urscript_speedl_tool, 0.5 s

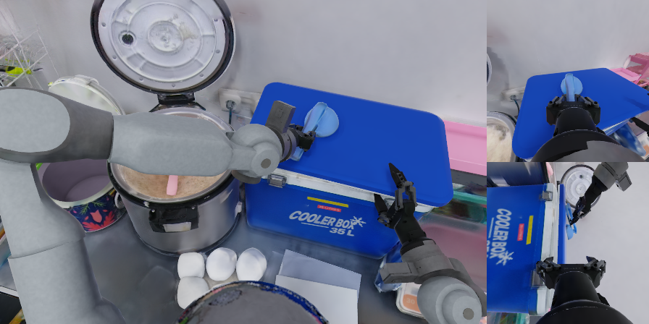R 335 622 475, -15 0 99, 0 -100 0, 102. L 178 606 611, 51 50 70, 82 -3 -58, 28. Camera 1027, 1 77 64, 100 -2 0

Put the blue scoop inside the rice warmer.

speedl(in_tool([0.000, 0.000, 0.000, 0.00, 0.00, 0.00]), a=5) # right
rq_move(0) # right
speedl(in_tool([0.065, -0.092, -0.078, -0.03, -0.09, 0.02]), a=5) # left
rq_move(255) # left
